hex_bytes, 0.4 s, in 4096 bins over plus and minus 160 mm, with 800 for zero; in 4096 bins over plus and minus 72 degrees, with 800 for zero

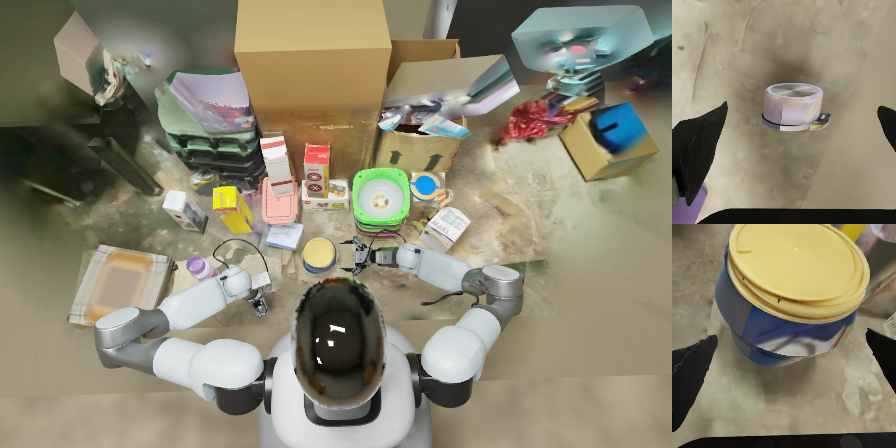R -11 1451 411, -82 54 18, 1 -30 95, 91. L -302 1477 251, 8 100 0, 31 -3 -95, 92. Camera 1609, -2 94 35, 100 2 0

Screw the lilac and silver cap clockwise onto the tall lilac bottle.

8008008008008008000007828518018197B57E700D
